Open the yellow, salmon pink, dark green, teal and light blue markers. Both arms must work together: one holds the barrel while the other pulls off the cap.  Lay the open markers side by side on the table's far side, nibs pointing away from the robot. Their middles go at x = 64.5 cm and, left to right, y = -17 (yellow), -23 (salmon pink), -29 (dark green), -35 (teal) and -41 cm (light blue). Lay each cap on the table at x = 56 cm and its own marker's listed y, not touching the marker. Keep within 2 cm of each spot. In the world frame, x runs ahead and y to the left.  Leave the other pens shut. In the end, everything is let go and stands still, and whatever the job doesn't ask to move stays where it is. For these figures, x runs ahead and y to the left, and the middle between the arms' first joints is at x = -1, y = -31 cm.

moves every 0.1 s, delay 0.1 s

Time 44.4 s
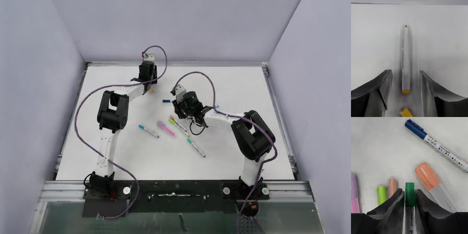C560 R502723392450558564578499563012 L463728449498553585600499502041

R497478511494509520490 L513443477512498483506
R495476513494510523490 L518440473514497477500
R492476513496509522490 L520438478515496476500
R490474515497509523490 L522438479515496474500
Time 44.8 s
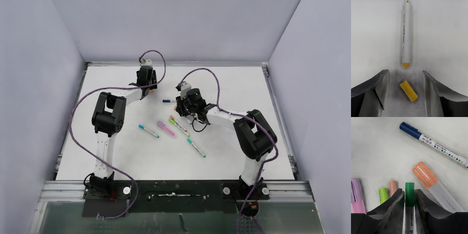C560 R504722393448558562582515555012 L464728437501556583600491505047

R489475516497509523490 L522439479515495473500
R489477516497508522490 L520445477514496474500
R490478517497509522490 L519446475514495474500
R490480517497509523490 L520445475514495473500
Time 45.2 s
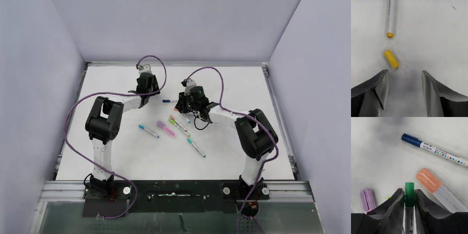C560 R503719396444554563583532546012 L469725425508554584596474508047

R490482516497508522490 L519446477514495474500
R491482517497508522490 L520445476514495473500
R491483517496509522490 L521446475514495472500
R491483516497508521490 L520449476513495473500
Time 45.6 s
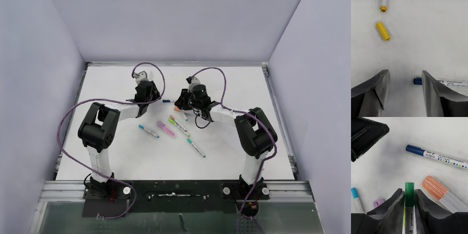C560 R502717399442549565580548536012 L473723414513551585590457512047

R492482516497509521490 L520450475513495472500
R492481516497509522490 L520450474513495471500
R493481516497508521490 L518452476512495473500
R493482516497508522490 L517451475512494472500
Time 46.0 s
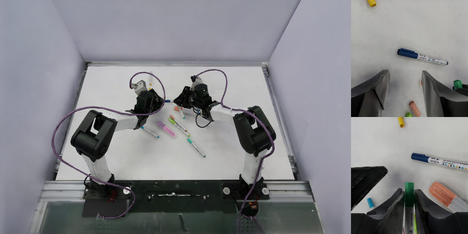C560 R502716402440544567574562526012 L478721401520548586580441514047

R494483516496509522490 L517451475512493472500
R494482515497508521490 L514454476512493473500
R494483515497508520490 L513456480511492475500
R495484514498507519490 L513457486511492477500
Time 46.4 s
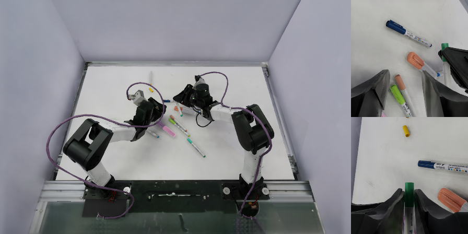C560 R501715405439539569565574515012 L483719389526543586567428515047

R495485513499507517490 L511458491511492479500
R496489511501505514490 L510463499511493483500
R496492509502504511490 L510466505510494486500
R497494507503503508490 L509467509510494488500
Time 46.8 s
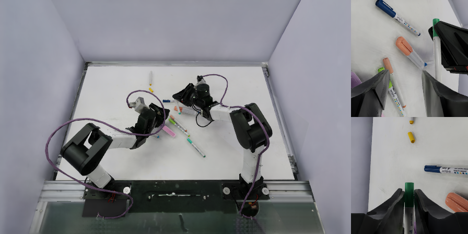C560 R501714407439536570557582508012 L487717382529538588558420516047

R498497505503502506490 L508472510509495491500
R499499504503502505490 L508477511508495493500
R499501504504502504490 L508480512507496494500
R500503503503501504490 L508479513507496494500
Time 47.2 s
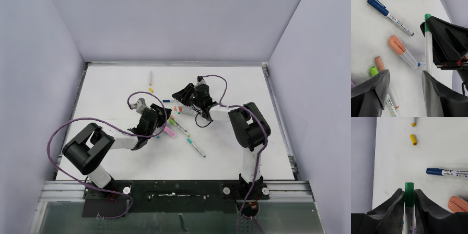C560 R500715408438534571554584507012 L489717382529536589555418515047

R500504502503501503490 L509475514508496493500
R500503501503501503490 L510471515509496492500
R500501501503501503490 L509469515509496492500
R500500500503501503490 L508466515509496492500
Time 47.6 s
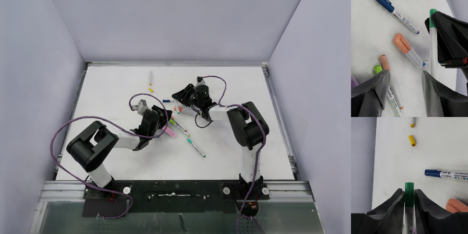C560 R500716409438533571553584507012 L490720382528537588555418517047

R501500500502501503490 L506466515509496492500
R501500500502501503490 L506466514509497493500
R501501499502501503490 L505467514509497493500
R501501499502501502490 L505467514508497493500
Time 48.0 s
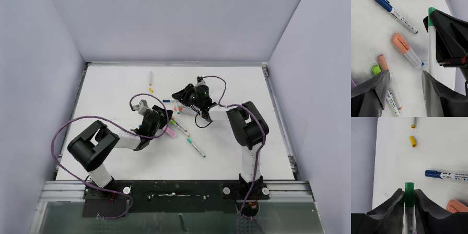C560 R500716409438532572553584508012 L491720382528537589555418516047

R501501499502501502490 L505467514508497493500
R501501499502501502490 L505468514508497493500
R501501499502501502490 L505468514508497493500
R501501499502501502490 L505468514508497493500
R501501499502501502490 L505468514508497493500
R501501499502501502490 L505468514508497493500
L504471512508497494500
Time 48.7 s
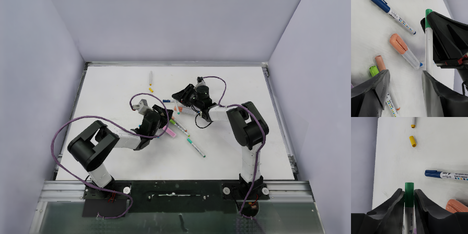C560 R500716409438532572553585508012 L492718383528535589554417515047

R500498501 L501478508506497495500
R499497502 L499487504504498497500
R499497501 L499491502502499498500
L499491501
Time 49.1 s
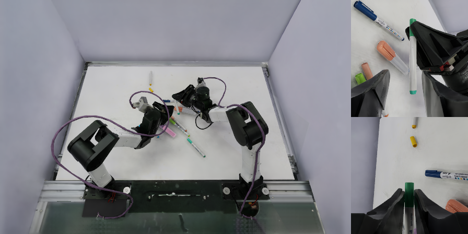C560 R500716408438530572552585509012 L493714385528530591551415513047

L499492501
L499493501
L499493501
L499493501
L499493501
L499492501
L499493501
L499493501
L499493501
L499493501
L502494502
L505495502
L512497504
L517502504500498500500
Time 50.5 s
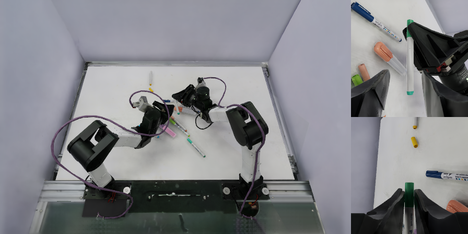C560 R500716409438530572551585509012 L493712386528529592549414512047

L516506503
L515513501
L510516500
L508516502
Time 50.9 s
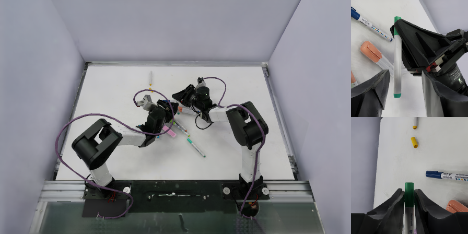C560 R500716409438530573551585509012 L498711387528527592548413511047

L508515501
L508513500
L509512500
L509511500
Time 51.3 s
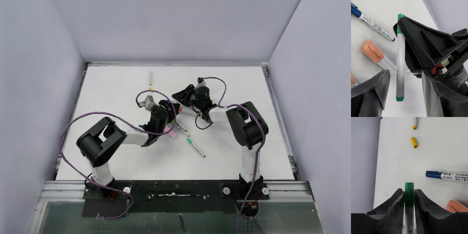C560 R500716409438530573551585509012 L500713388526528592549414512047

L509511501
L506509500
L504508500
L503507499
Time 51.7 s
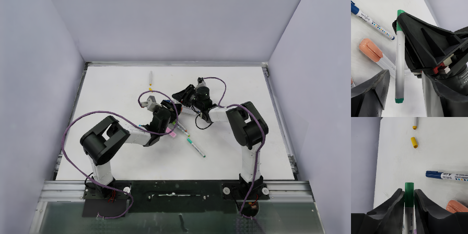C560 R500716409438530573551585509012 L502714388526528592549414512047

L503507499
L503507498
L503508498
L503508498
L503508498
L502508498
L502508498
L502507499
L501506499
L502505499
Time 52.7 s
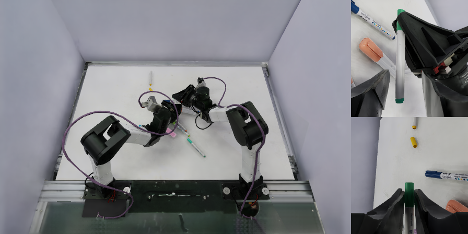C560 R500716409438530573552585509012 L502715388526528592549414512047

L501505499
L501505499
L501505499
L501505499
L501505499
L501505499
L501503499
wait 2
